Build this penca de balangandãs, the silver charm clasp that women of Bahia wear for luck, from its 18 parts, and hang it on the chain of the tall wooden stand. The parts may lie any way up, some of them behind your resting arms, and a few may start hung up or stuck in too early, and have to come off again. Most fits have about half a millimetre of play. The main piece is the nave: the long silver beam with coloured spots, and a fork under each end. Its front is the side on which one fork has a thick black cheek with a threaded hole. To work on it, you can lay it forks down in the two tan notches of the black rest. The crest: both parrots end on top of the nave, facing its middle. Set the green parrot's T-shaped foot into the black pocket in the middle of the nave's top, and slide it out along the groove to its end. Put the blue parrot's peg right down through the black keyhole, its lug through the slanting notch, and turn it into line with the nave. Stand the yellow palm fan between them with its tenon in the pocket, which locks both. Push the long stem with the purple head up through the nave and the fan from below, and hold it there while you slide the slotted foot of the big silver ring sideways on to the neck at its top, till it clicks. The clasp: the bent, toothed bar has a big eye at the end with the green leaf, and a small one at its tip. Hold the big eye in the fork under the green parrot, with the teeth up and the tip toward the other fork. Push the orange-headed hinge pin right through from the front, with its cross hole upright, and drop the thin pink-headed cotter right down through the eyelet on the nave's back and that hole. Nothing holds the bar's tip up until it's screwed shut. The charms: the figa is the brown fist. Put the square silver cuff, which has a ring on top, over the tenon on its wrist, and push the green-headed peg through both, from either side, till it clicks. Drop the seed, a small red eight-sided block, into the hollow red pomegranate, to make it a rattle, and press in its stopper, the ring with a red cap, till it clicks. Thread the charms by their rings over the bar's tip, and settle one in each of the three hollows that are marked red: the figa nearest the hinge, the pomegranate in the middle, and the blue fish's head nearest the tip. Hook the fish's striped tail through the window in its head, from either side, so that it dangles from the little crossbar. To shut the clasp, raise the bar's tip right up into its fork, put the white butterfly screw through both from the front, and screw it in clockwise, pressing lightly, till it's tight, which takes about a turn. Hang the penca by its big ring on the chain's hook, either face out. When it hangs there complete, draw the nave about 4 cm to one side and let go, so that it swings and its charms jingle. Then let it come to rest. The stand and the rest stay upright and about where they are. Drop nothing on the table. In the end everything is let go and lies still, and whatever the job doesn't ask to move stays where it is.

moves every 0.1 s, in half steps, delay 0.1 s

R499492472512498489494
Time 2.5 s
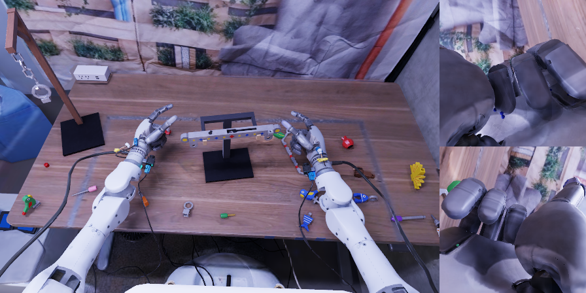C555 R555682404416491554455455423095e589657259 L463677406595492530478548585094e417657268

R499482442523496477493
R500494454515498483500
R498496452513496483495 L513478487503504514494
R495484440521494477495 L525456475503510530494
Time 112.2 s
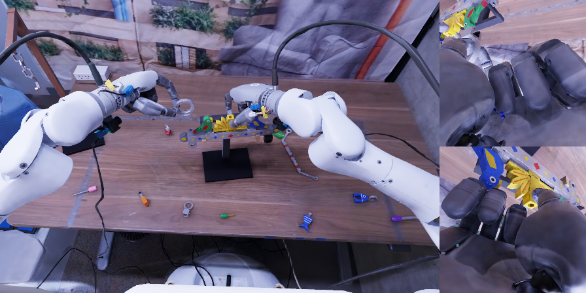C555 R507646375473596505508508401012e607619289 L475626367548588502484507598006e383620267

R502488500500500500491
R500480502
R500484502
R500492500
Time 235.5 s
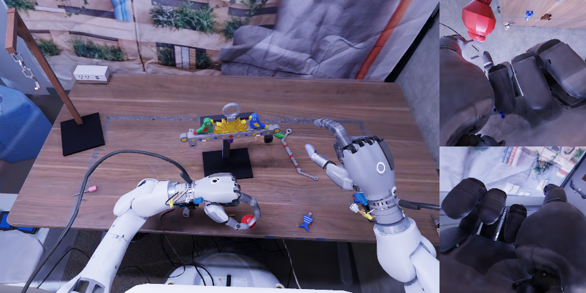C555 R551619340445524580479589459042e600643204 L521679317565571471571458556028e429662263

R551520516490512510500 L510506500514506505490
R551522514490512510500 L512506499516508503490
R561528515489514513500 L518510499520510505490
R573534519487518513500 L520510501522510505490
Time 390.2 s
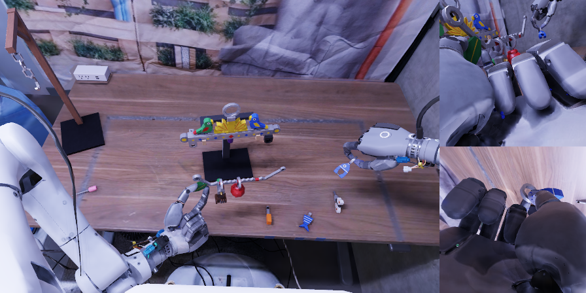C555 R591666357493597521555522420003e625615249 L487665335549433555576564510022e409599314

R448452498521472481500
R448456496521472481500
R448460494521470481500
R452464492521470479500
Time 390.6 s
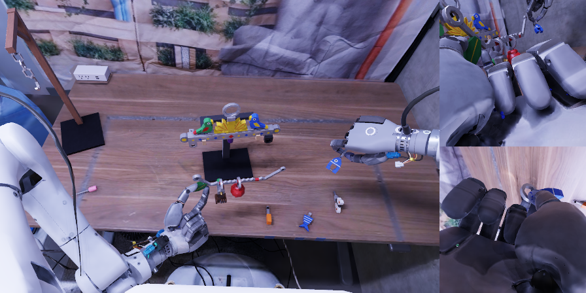C555 R582658356500594534573523436003e625615250 L487665335549433555576564510022e409599314

R454464492521472479500
R454466490521472481500e504484504
R455470488521472481500e506478502
R459478486519472477500
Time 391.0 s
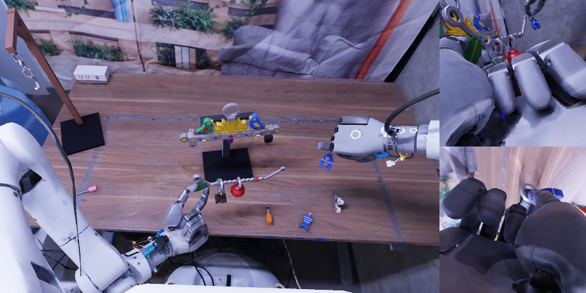C555 R573652354506588548587519455003e625614252 L487665335549433555576564510022e409599314

R459482484519472477500
R459482484521472479500
R459484484521474479500e504484492
R459488484521474479500e507474488
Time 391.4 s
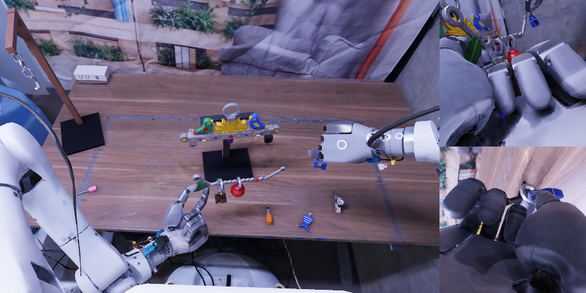C555 R566649352509579561596510474003e626613252 L487665335549433555576564510022e409599314

R465496480521474477500
R465504476519474477500
R463502476519474479500e503492488
R463506476521474479500e503488484
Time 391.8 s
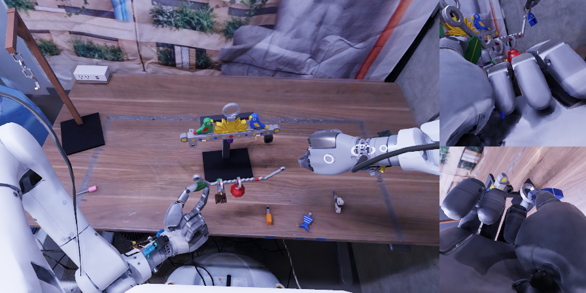C555 R559648349509567573600496492003e626611250 L487665335549433555576564510022e409599314

R467512475521474477500
R465516472519474477500
R465514474519476477500
R475508481511484487500
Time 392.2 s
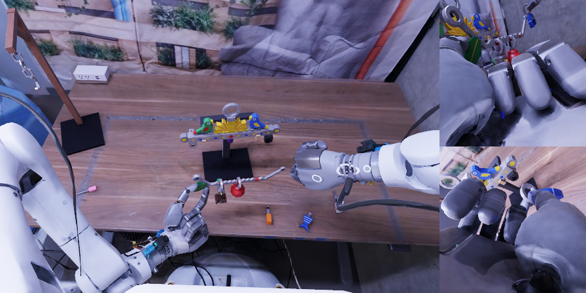C555 R553649345505554584598480507003e627610248 L487665335549433555576564510022e409599314

R479510487506492494500
R484510493504496496500
R480514491502494496500
R484512495502496496500
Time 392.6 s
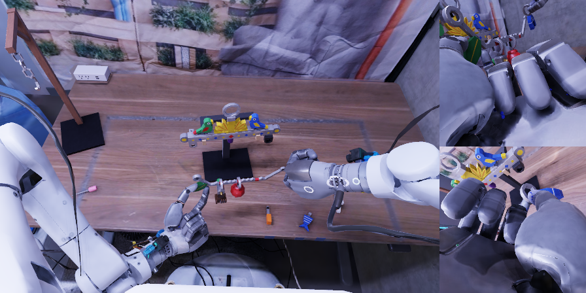C555 R548651342502550587596475512003e627610247 L487665335549433555576564510022e409599314

R488508497504498496500
R486508495502496498500
R486508493502496498500
R488508495502496496500e498512506
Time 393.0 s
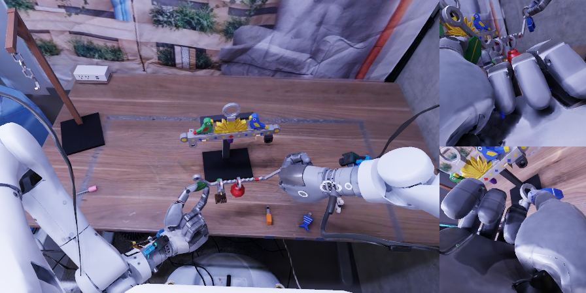C555 R546653342501548588595472514003e627610248 L487665335549433555576564510022e409599314

R492504496e498512506
R496500500
hold
hold
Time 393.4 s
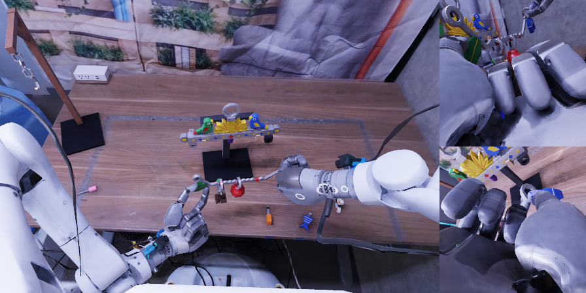C555 R545653341501547588594471515002e626611248 L487665335549433555576564510022e409599314

hold
R498504502502500502500
R496506502
R490510496
R488510497
R486508497
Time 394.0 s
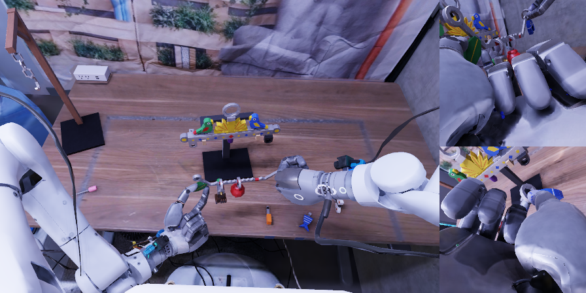C555 R544655342501546589595471514002e626612248 L487665335549433555576564510022e409599314

R486506497
R486506499
R486508497
R488510497
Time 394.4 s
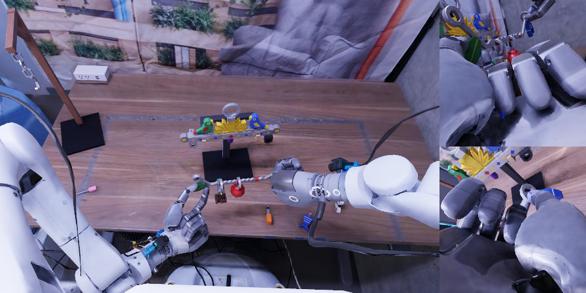C555 R542656341501547589595471514002e626612250 L487665335549433555576564510022e409599314

R488510497
R488510499500500504500e496518500
R488510499e494520498
R492508496
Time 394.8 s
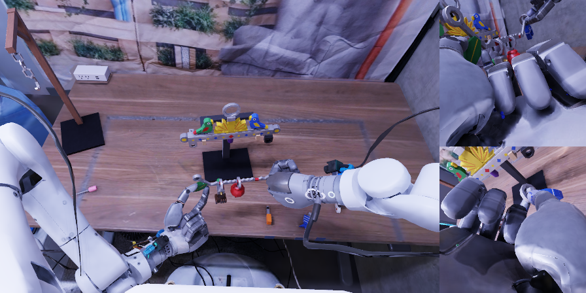C555 R540658341500546589595472514002e626614250 L487665335549433555576564510022e409599314

R496504496
hold
hold
R492508498498500502500
R486518499498498504500
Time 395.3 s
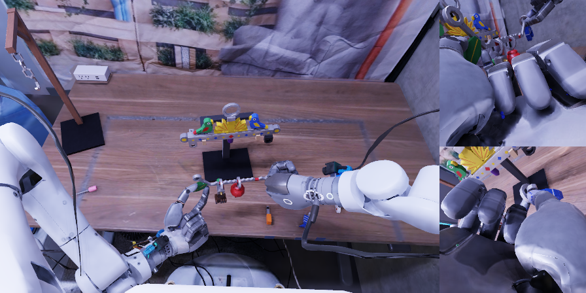C555 R539659341500546589595473514002e625615250 L487665335549433555576564510022e409599314

R482520499500498506500
R484524499
R482526495496500510500
R482522495495500516500
